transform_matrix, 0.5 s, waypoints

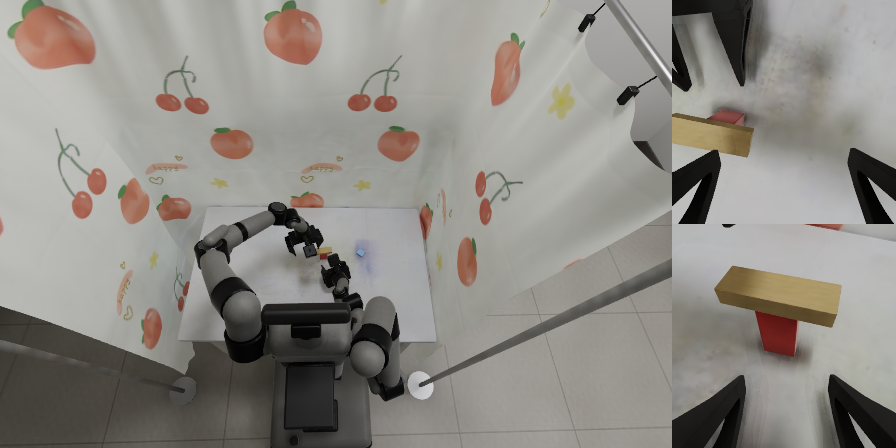R 375 -49 30, 80 36 -49, 41 -91 0, 57. L 403 41 114, -23 -9 -97, -34 94 0, 89. Camera -199 -46 1370, 50 -2 -87, -2 -100 1
right matrix: 0.446 0.410 0.796 0.375 0.196 -0.912 0.360 -0.049 0.873 -0.004 -0.487 0.030; gripper: 0.057
left matrix: -0.912 -0.336 -0.234 0.403 -0.325 0.942 -0.087 0.041 0.250 -0.003 -0.968 0.114; gripper: 0.089

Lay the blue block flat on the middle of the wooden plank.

right matrix: 0.554 0.540 0.634 0.389 0.358 -0.842 0.404 -0.097 0.752 0.003 -0.660 0.051
left matrix: -0.804 -0.577 -0.146 0.385 -0.567 0.817 -0.107 0.121 0.181 -0.004 -0.983 0.125; gripper: 0.090
